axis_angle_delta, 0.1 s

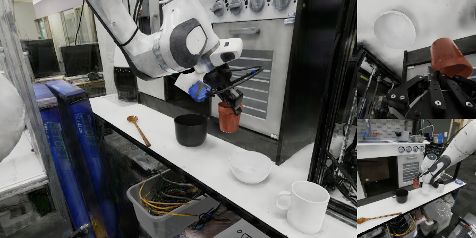R 638 -12 175, 50 -20 -84, 44 90 4, 6. Camera 64 -333 395, 67 65 -36, 69 -72 -3

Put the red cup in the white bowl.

position: -1.8 -4.3 -0.5; rotation: 0.30 0.01 0.95 3.2; gripper: 0.0
